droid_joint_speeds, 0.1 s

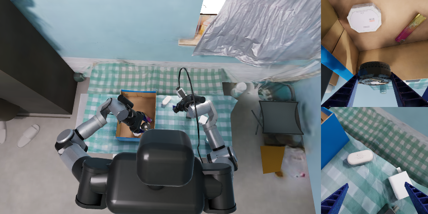R joints -27 -23 17 -90 -34 65 -106, 469 -124 100, 47 36 -81, 63 -77 2, 103. L joints -35 48 -42 -102 75 74 -31, 289 89 121, -11 -40 -91, 97 -23 -2, 60. Camera 27 -12 1341, 30 1 -95, 3 -100 0

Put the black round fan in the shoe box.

[-0.34, 0.19, 0.16, 0.69, -0.17, -0.23, -0.39, 0.00, -0.17, -0.32, -0.18, 0.85, 0.28, 0.04, 1.19, 0.82]
